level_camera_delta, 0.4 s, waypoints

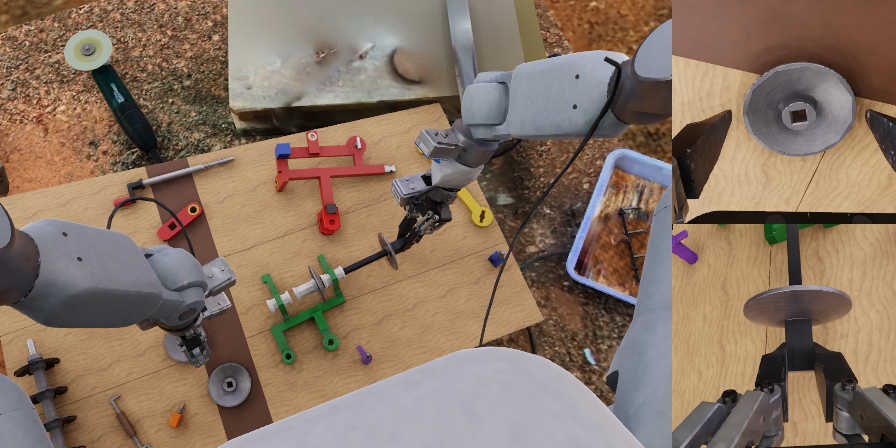R 115 1038 313, -39 80 -46, -40 30 86, 17. L -257 1079 154, -14 99 -9, 57 0 -82, 86. Camera 1213, 0 95 32, 100 0 0

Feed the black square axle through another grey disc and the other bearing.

R500500500500500500483 L498502498499500500450
